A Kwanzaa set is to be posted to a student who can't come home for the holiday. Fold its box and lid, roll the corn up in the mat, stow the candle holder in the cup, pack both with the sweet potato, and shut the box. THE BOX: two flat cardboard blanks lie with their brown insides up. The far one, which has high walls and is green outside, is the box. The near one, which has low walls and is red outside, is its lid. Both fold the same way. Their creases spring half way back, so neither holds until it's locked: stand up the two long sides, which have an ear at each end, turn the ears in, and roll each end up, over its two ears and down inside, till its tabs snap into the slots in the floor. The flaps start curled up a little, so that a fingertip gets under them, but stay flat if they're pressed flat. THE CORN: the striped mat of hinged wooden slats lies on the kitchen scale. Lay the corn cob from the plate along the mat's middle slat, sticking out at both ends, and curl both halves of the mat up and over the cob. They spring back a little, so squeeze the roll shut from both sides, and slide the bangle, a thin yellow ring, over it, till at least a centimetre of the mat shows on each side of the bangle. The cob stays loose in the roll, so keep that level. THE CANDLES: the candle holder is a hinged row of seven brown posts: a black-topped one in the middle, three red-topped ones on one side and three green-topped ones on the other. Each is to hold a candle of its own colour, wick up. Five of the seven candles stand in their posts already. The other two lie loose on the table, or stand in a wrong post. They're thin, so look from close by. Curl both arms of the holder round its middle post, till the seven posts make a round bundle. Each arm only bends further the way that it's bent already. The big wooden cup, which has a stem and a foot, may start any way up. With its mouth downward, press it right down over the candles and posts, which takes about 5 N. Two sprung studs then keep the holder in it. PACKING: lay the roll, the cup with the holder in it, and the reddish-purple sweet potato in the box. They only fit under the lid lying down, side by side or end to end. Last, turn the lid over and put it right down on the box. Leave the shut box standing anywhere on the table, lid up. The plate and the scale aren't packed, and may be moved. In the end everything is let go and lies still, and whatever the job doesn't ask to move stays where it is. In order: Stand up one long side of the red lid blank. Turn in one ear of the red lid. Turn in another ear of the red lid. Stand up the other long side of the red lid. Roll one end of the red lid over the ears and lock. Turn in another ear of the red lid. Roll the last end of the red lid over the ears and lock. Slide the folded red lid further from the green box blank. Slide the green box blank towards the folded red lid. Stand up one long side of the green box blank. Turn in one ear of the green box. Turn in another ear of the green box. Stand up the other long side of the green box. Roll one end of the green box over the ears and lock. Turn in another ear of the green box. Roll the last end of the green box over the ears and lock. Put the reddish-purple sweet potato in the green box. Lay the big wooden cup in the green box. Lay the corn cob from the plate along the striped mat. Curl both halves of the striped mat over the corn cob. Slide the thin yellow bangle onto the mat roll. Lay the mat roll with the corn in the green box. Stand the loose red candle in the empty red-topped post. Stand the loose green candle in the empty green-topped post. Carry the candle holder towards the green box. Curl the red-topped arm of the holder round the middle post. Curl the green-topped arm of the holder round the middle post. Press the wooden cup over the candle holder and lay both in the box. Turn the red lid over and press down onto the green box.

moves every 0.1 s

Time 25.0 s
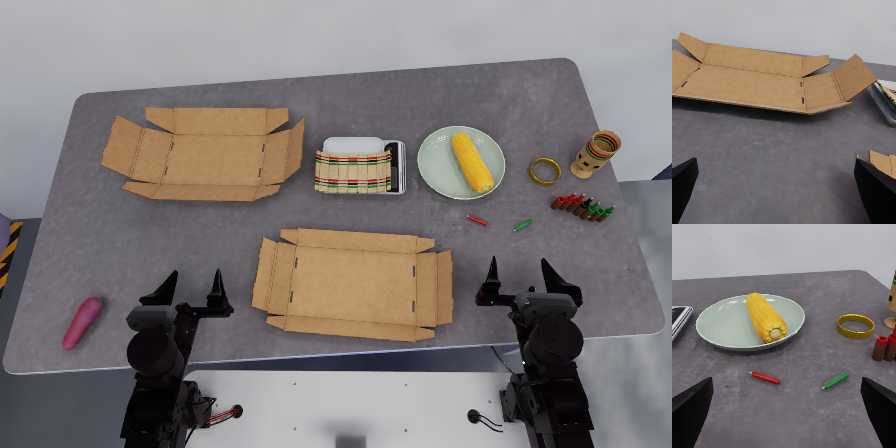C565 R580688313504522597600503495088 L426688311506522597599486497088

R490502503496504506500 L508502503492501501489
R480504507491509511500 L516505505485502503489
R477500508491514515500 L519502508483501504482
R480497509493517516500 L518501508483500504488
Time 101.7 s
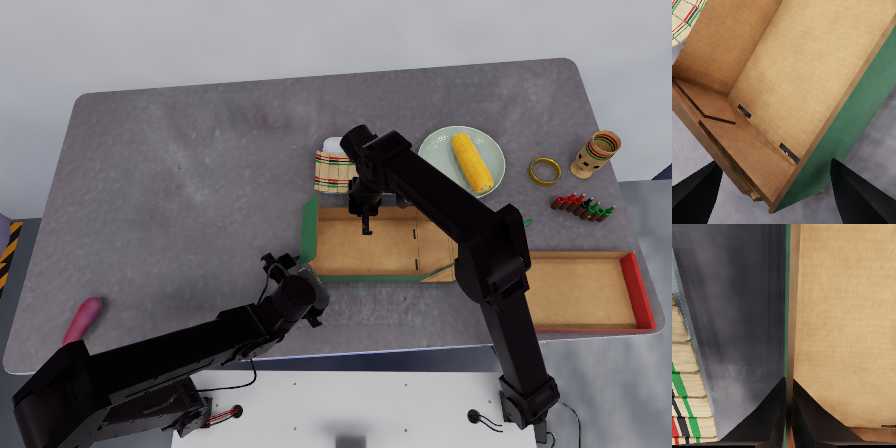C565 R503709348473596503498503400002 L478704318518567572549558434061

L505490505506502520500
R497500500 L506491505503504519500
R496500500 L508492504502507518500
R496500500 L509494503501512513500
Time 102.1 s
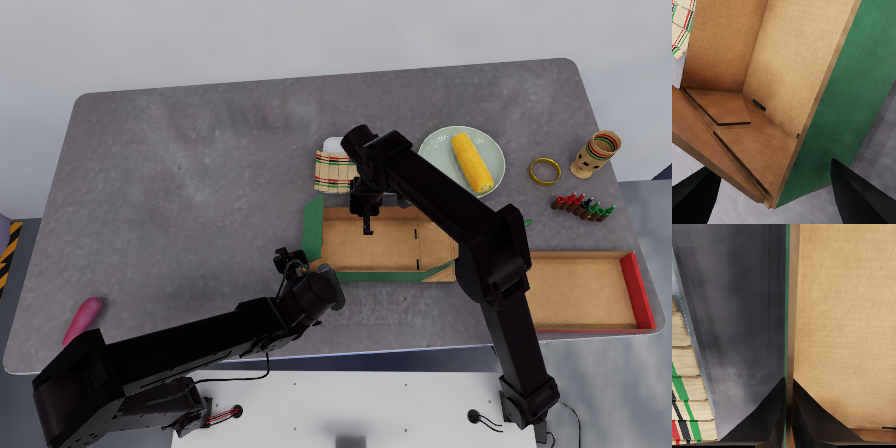C565 R504709348474597503498502400002 L479702319505569573528569433061

R496500500 L510497502499516510500
R495500500 L510499502496519507495
R495500500 L510501501493520506495
R495500500 L510503500488518504492
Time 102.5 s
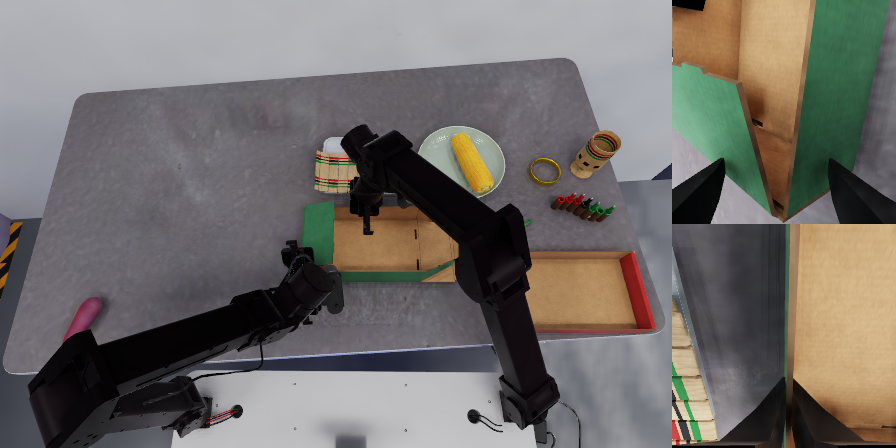C565 R504709348474597503498502400002 L481702319512574566507566425057

R495500500 L509504499484515504494
R496500499 L505504496482514505504
R496500500 L500504493482514507500
R496500500 L494505491485515509510
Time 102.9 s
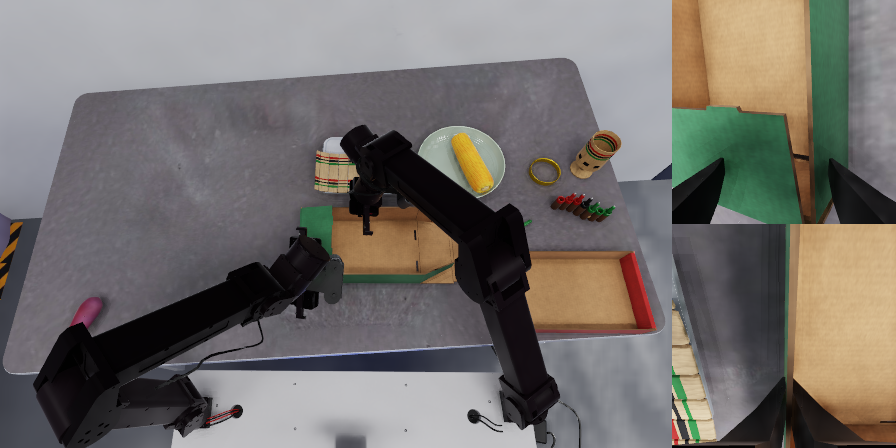C565 R504709348474597503498502400002 L484703319519585549493551414058

R496499500 L490506490487517510507
R498499501 L487506491491519510509
R499500502 L486507492494521509506
R500500503 L486507493496523509508
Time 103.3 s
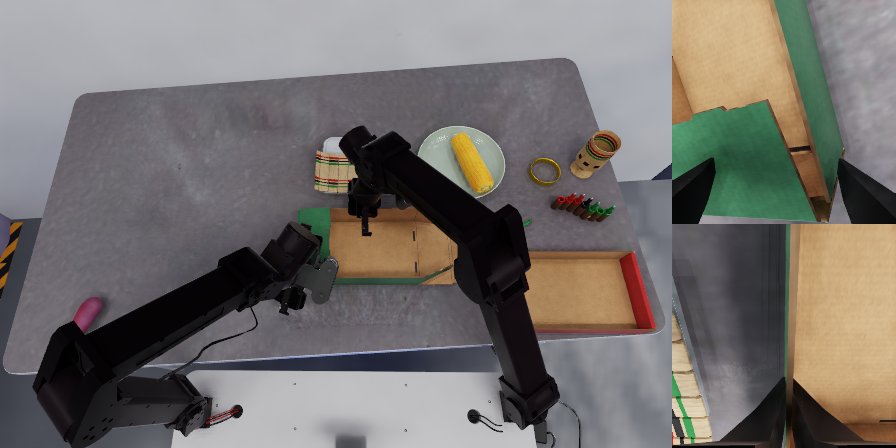C565 R503709348474596502498502400002 L482703318522590537470542414069

R500500503 L485507494497524509506
R500499503 L485507493497524509507
R500500503 L486507493497524508505
R500500503 L488507494497524506500
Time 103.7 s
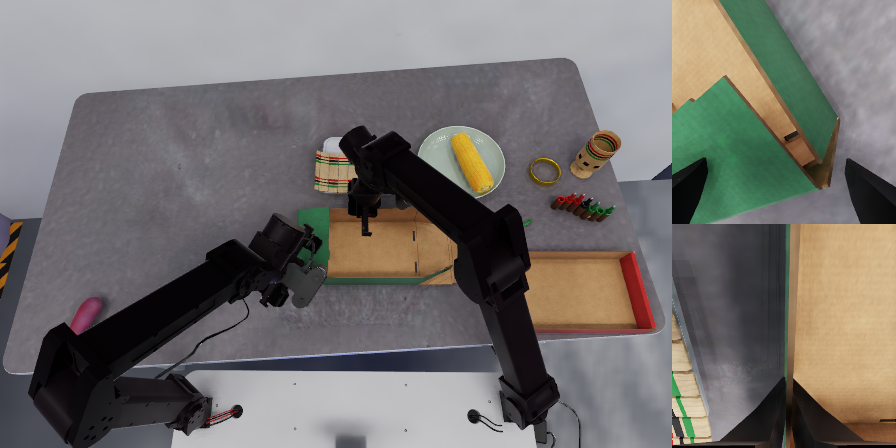C565 R503709348474596502498502400002 L479703318525592530442539429078

R500500502 L490507495498524505500
L492507497498524503495
L493506498498524502495
L494506499498525502492
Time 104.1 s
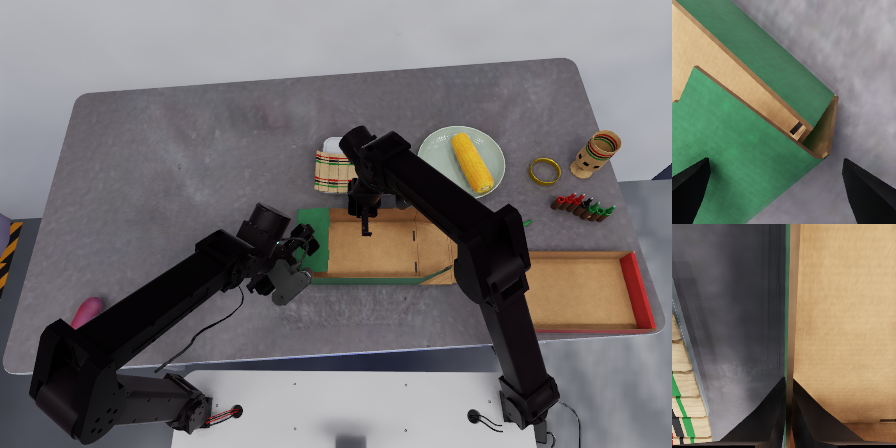C565 R503709348473596502498502400002 L478703320533591524424541449074

L494506498498525502495
L496506499498524502492
L497506499497524502494
L498506499497524502491
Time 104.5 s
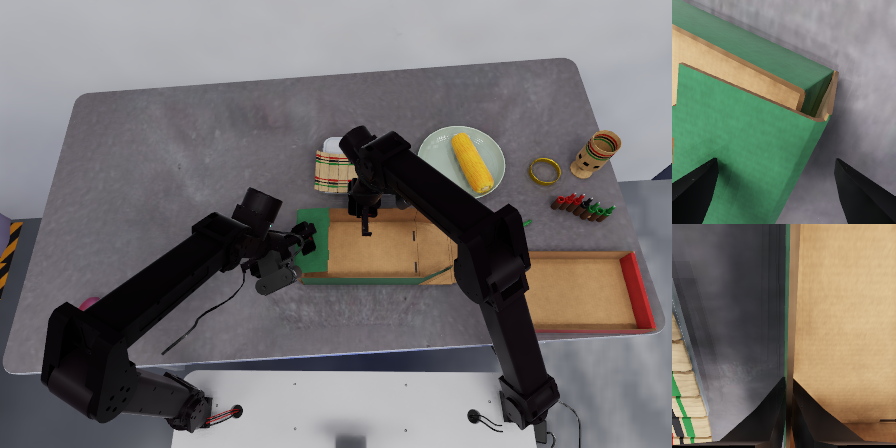C565 R503709348473596502498502400002 L478703322539591517414542471066

L498506499497524502493
L500505498497521502486
L500505496496516503489
L499505494496511504494
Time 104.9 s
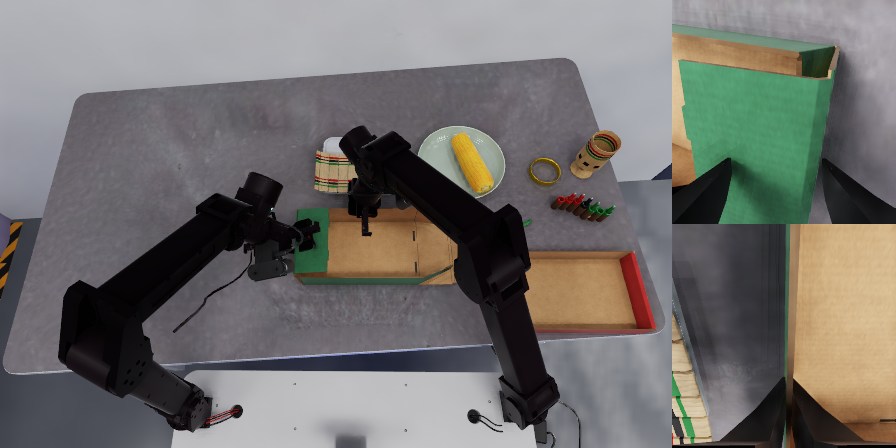C565 R503709348473596502498502400002 L480702325543590508410543496051

R500500502 L499505493496506504485
L501505492495504503485
L503504493495504503491
L506503493495504502500
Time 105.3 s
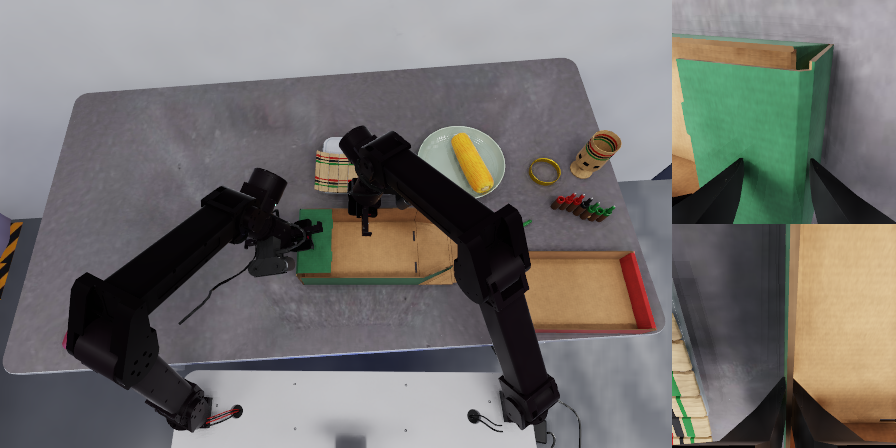C565 R503709348473596502498502400002 L480702325541591505409541499037

L504503493496503501500
L502503493497502501500
L500503493497501501500
L500503493497501501500
L500503493496501501500
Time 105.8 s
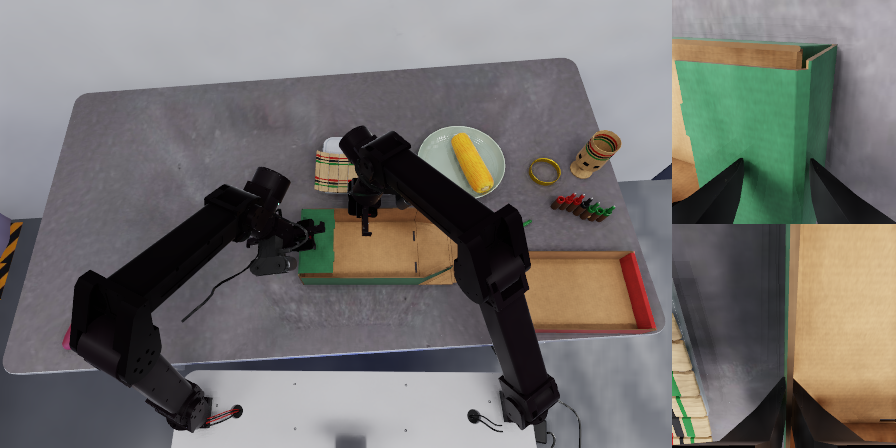C565 R503709348473596502498502400002 L481702325540592503408540501037

L500503493496501501500
L500503493497501500500
L500502494
L500502495
L501502495
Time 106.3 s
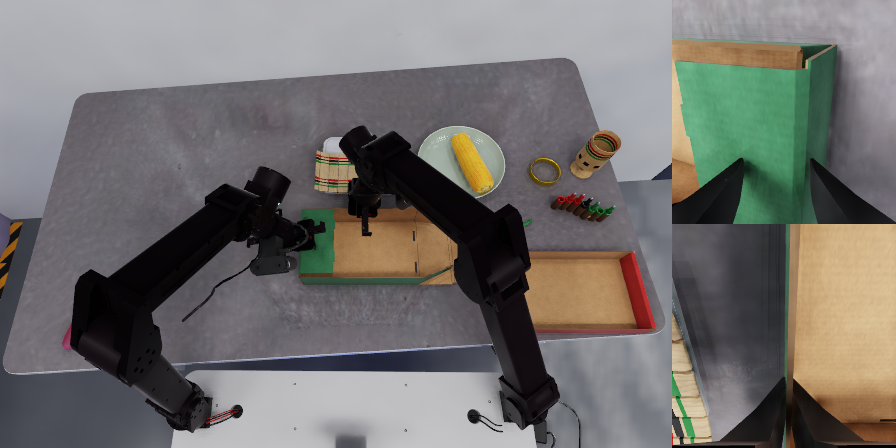C565 R503709348473596502498502400002 L481702325540592503408540501037

L501502496
L500502496
L499501498
L499501498
L499501498
L499501498
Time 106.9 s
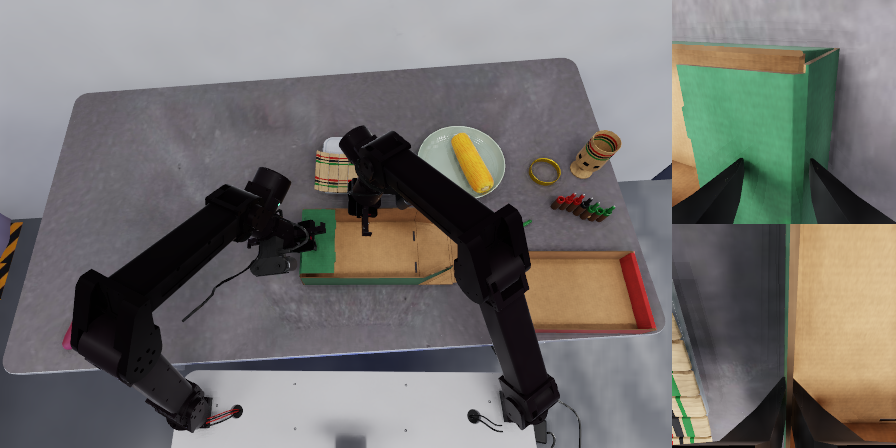C565 R503709348473596502498502400002 L482703324541591502409541501037

L500502498499500508500
L501504499500499515500
L500506499501499520500
L500506500501499521500
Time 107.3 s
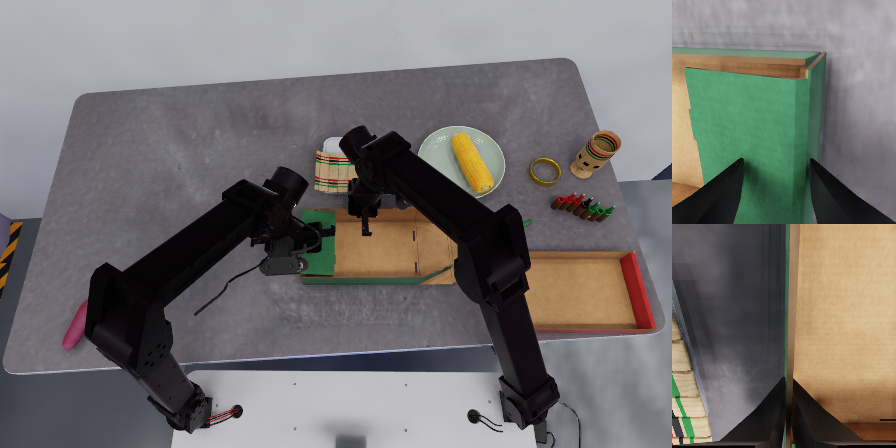C565 R503709348473596502498501400002 L482704324524597501403524501037

L499507501501499520500
L498508502502499520500
L497511503502499514493
L495513504503499509493
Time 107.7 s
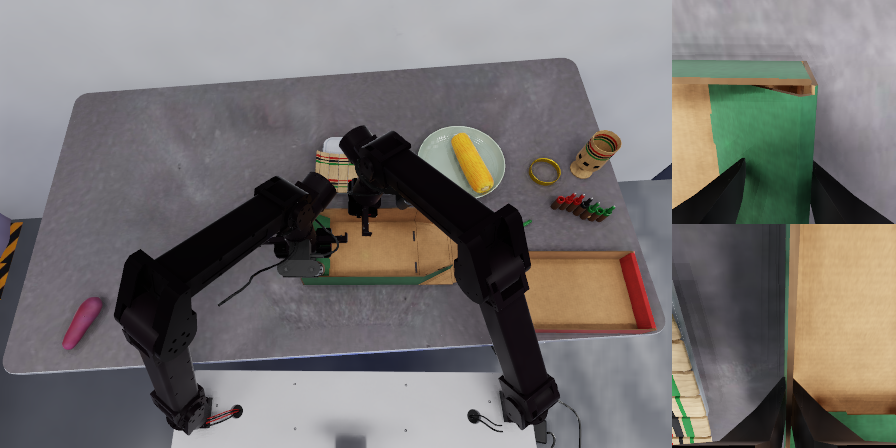C565 R503709348473596502498501400002 L482708323504600500400504501035

L495512506503499504492
L496511507503499502495
L497508508503499501500
L498507509504500500495
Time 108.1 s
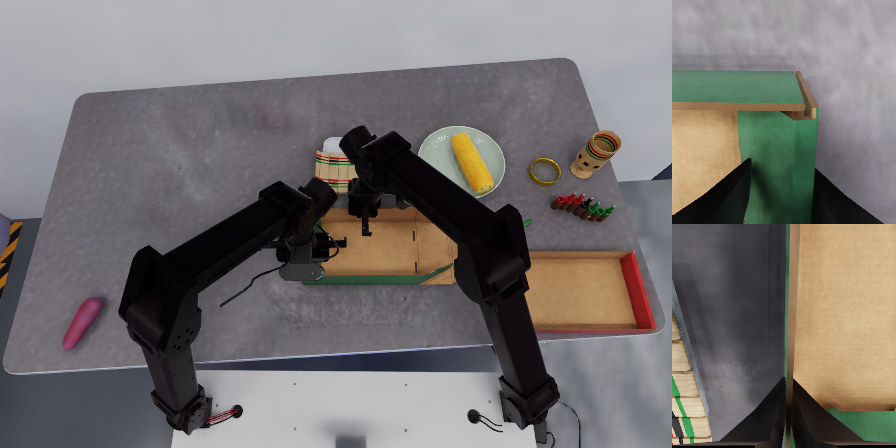C565 R503709348473596502498501400002 L481713322501600498400501500028

L497506509504500501495
L497506510504500501500
L498504510504500500500
L499502510504500500500
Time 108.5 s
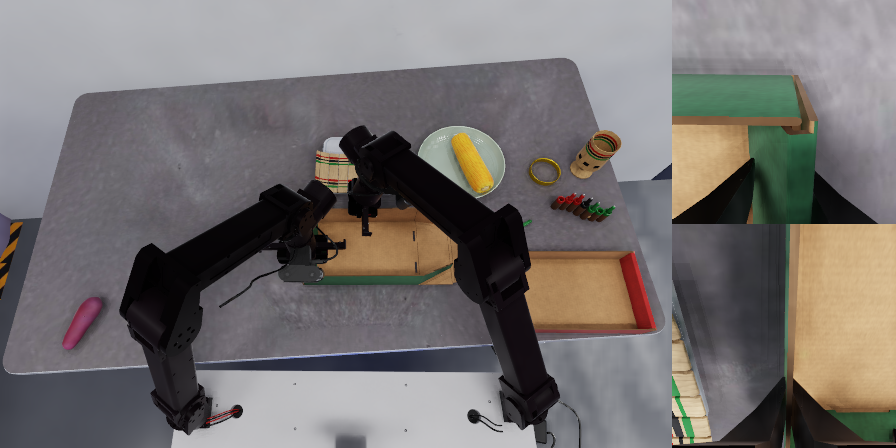C565 R503709348473596502498501400002 L480715322501600498400501501025

L497499510505500501487
L496499510505500501487
L496499510504500500480
L497498510504500500485
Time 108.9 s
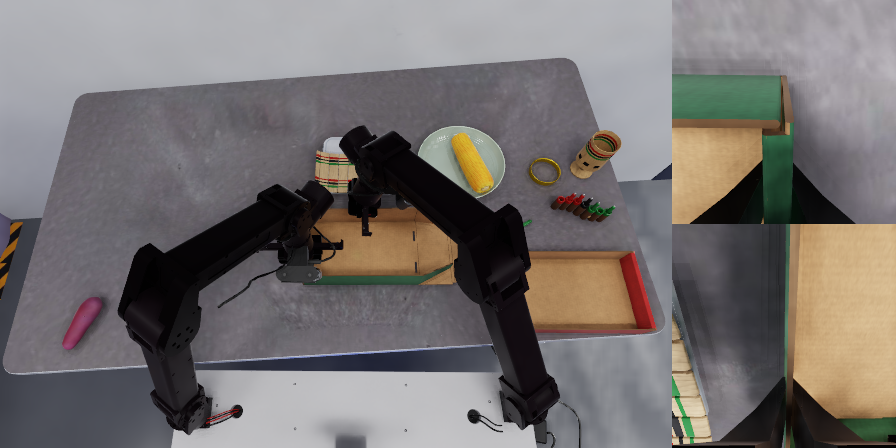C565 R503709348473596502498501400002 L479715322500600498400500500010

L499498509504500500490
L500498509504500500493
R501500502 L501498509504500500493
L501498509504500500493
L501498510505500499493
L500498508504500500493
L500498508504500500493
L500499508504500500493
L500499507504500500493
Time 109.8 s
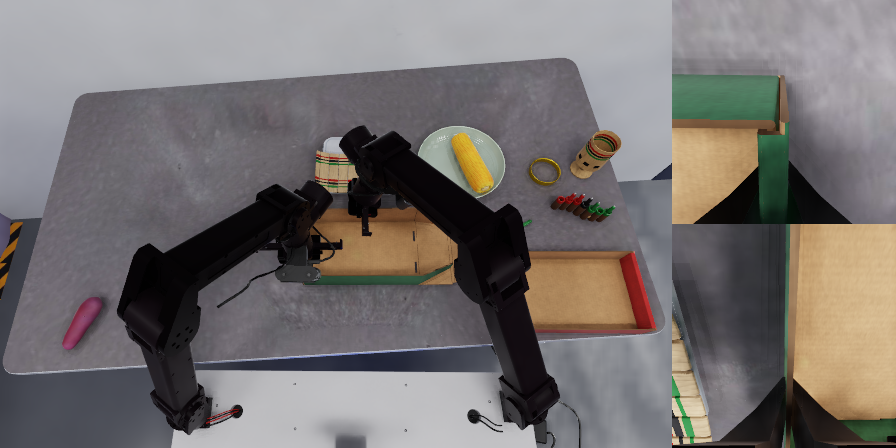C565 R503709348473596502498501400002 L478715322500600498400500500008

L500499507503500500493
L500499506
L501499505
L501499504
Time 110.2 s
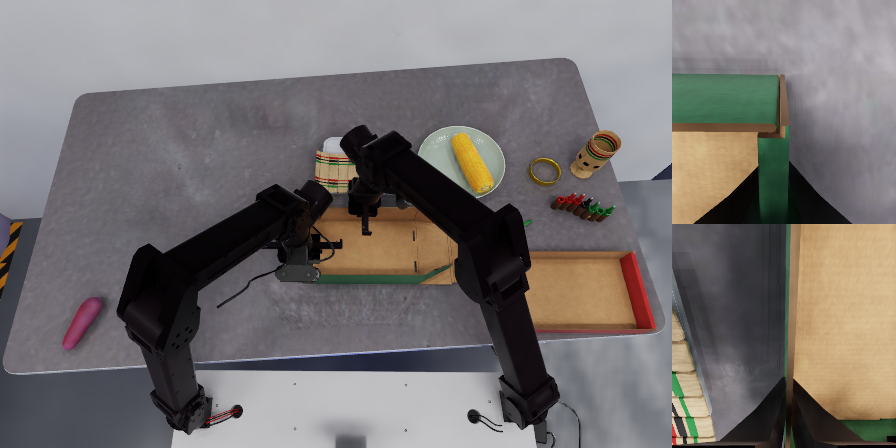C565 R503709348473596502497502400002 L478715323499600499400499501009

L501499503
L501499502
L501499501
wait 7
R500500498500500499514
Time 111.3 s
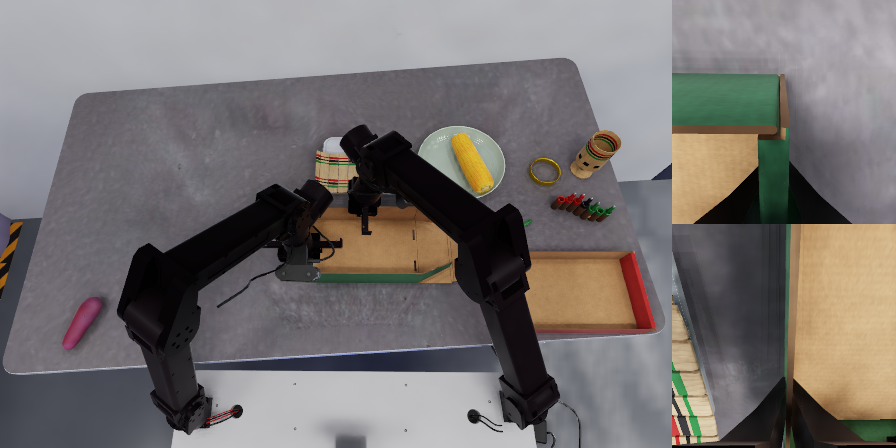C565 R503709349473596503497503400003 L478715323499600501400499501008

R500500499500500499513
R500499498500500499510
R501498499 L498501496
R501498499 L498501496
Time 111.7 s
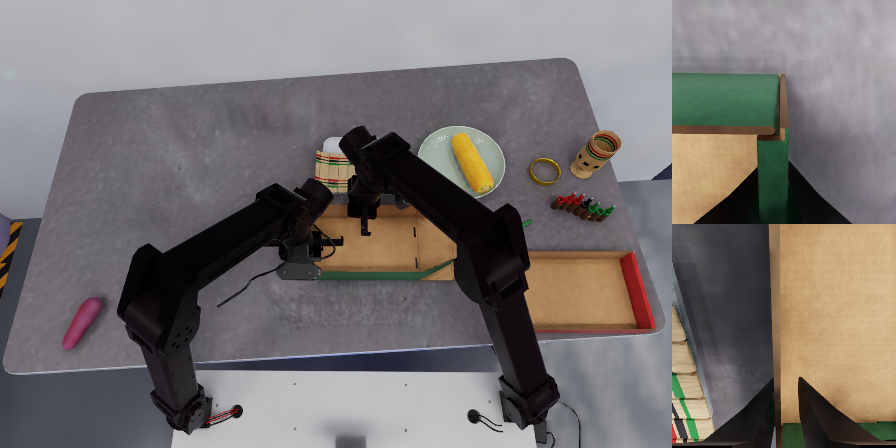C565 R502710348473596503497503400013 L479715324500600502400500501008

R501498499 L498501496
R508496496500501499519 L487501495
R515495493500501499519 L475501495
R520493494501501499528 L465502495
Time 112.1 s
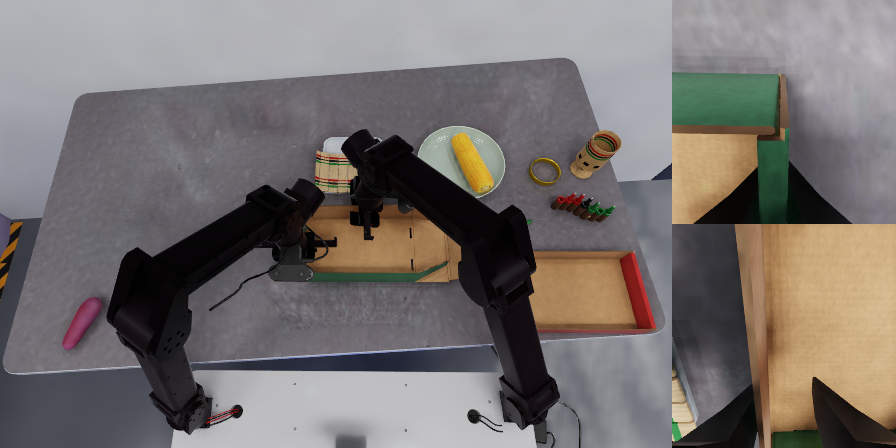C565 R504709345473596501498500400033 L475714323502600502400502501009

R523493497502501499519 L463503494499500503493
R525494498502500500525 L463504493499500504493
R526494498503500500517 L464504492498501503493
R532496499503500500512 L472505493498502504493
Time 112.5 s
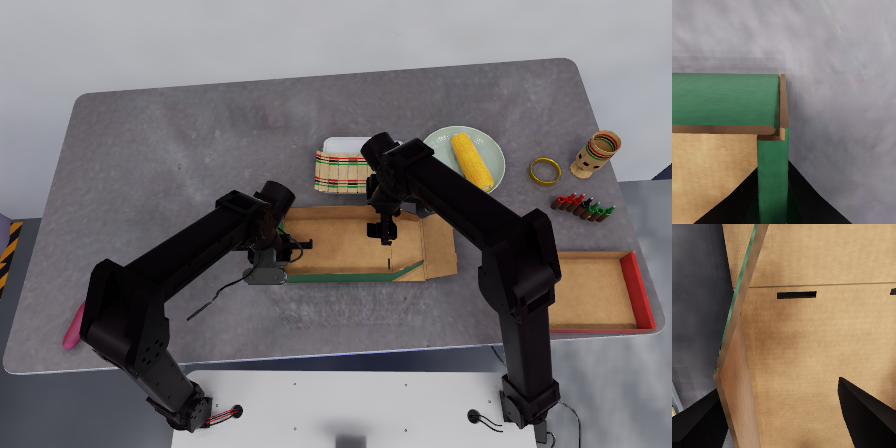C565 R513708341473596499498499400061 L463714323501600503400501499009

R537496500504500500500 L481506493498502504493
R534498502503501499500 L487506493498501505493
R528497497504500499500 L490505493498500504493
R525498490504500499500 L492504494498500504493
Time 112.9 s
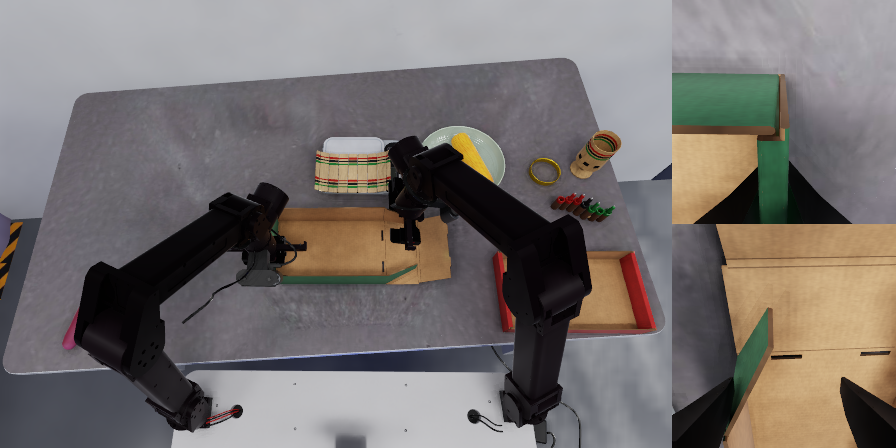C565 R524708338473596500497499400063 L461715322500600504400500501008

R515497484503500500500 L492504494497500504493
R505498480 L493503495498500503493
R494499481 L493503495498500503493
R489498483503501499500 L493503495498499503493
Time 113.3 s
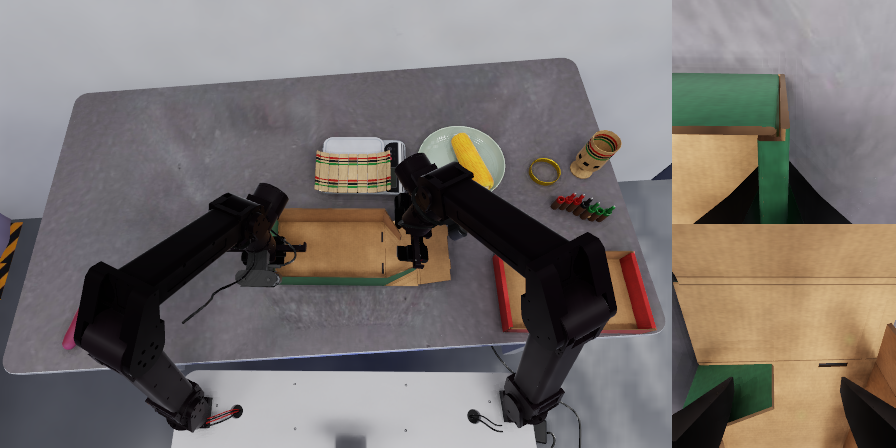C565 R526707329473596500498499400063 L460715322500600504400500502008

R491493487505499500489 L493503495498499503493
R495488488506496501489 L495503496498500503493
R501482490509492502472 L496503496498501502493
R504479488510489503478 L496502496
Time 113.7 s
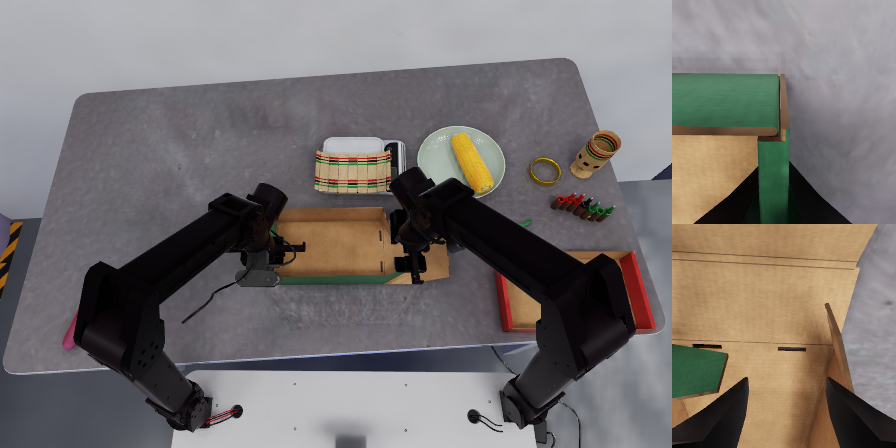C565 R523703320471596502506503400041 L460715322499600503400499500008

R506483485512485503474 L496502497
R505489481512483504484 L496502497
R504494478513482504481 L497502497
R504495478515481505488 L498502497
